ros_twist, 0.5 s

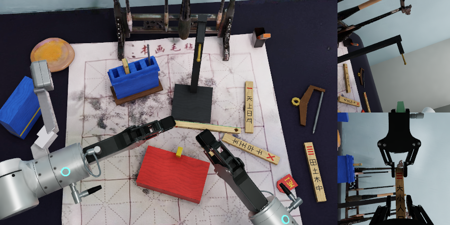R 380 -23 215, 78 57 25, -24 -9 97, 28. L 405 40 231, 35 -94 -1, -25 -10 96, 18. Camera 164 52 808, 41 -3 -91, -6 -100 0

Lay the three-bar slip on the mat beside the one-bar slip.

right_twist: {linear: {x: 0.019, y: 0.013, z: 0.006}, angular: {x: -0.02, y: 0.00, z: 0.01}}
right_gripper: {position: 0.029}
left_twist: {linear: {x: 0.000, y: 0.000, z: 0.000}, angular: {x: 0.00, y: 0.00, z: 0.00}}
left_gripper: {position: 0.000}
